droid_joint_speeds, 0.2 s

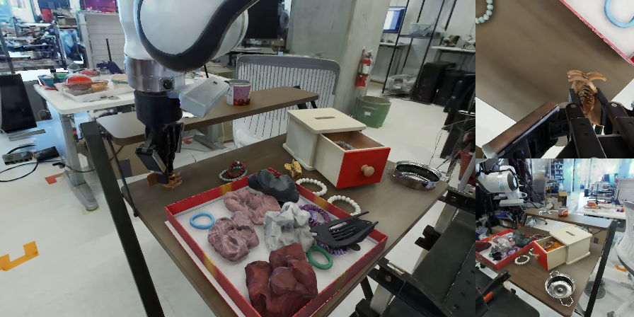R joints -1 67 31 -69 -38 128 -3, 712 255 64, 4 -1 -100, -66 75 -3, 19. Camera 278 428 336, 69 -55 -46, -61 -79 4

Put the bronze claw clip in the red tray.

[-0.01, 0.00, 0.01, -0.01, 0.00, 0.02, 0.00, 1.00]
